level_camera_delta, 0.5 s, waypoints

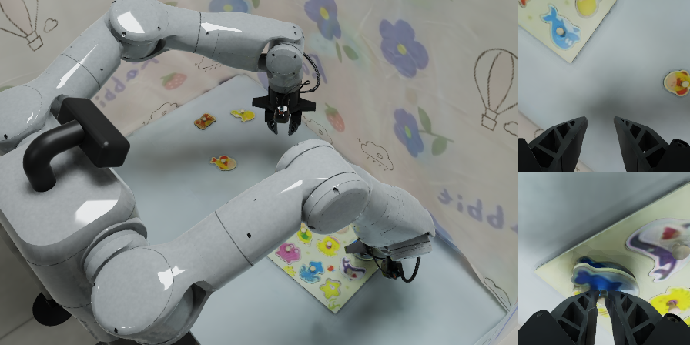R 248 1080 628, -8 92 39, -97 1 -22, 11. L 57 983 900, 0 100 -1, -99 0 12, 26. Camera 1112, 0 79 62, 100 0 0

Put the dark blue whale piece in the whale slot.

R499506505501500501516 L500500500500500500501
